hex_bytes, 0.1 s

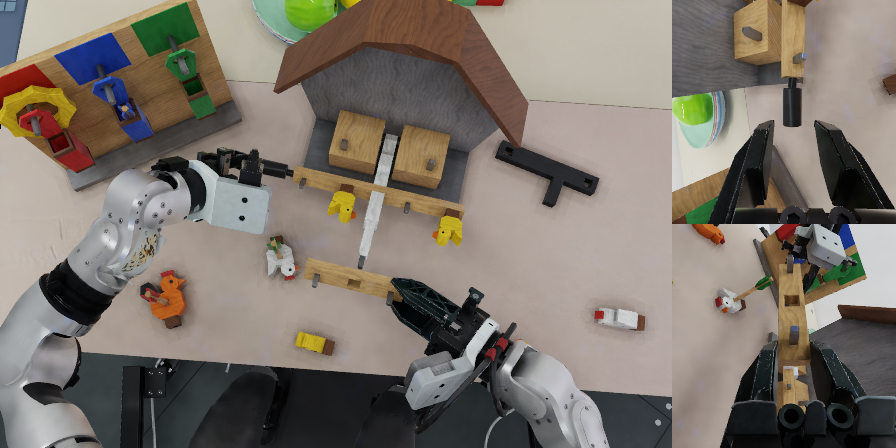R 66 676 90, -78 23 58, 13 -85 51, 22. L -99 722 236, 53 74 41, -19 57 -80, 31. Camera 820, 0 97 24, 100 0 0

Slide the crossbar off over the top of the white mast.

8007FC7FD800800800FFF8008008008008008009B9
